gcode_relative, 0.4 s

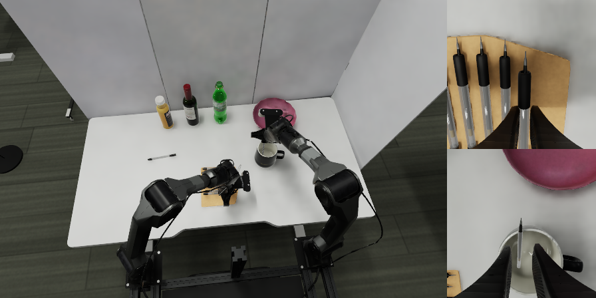R 411 -183 163, 44 1 -90, -8 -100 -6, 17. L 243 0 41, 6 6 -100, -100 3 -6, 8. Camera -133 16 1063, 49 -2 -87, -8 -100 -2

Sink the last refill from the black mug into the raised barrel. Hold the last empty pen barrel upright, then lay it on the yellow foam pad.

T1 G91 G1 X0.0 Y0.0 Z0.0 A-0.1 B0.0 C0.2 S16.6
T2 G91 G1 X-0.3 Y-0.1 Z-15.2 A-0.2 B0.1 C0.0 S0.0
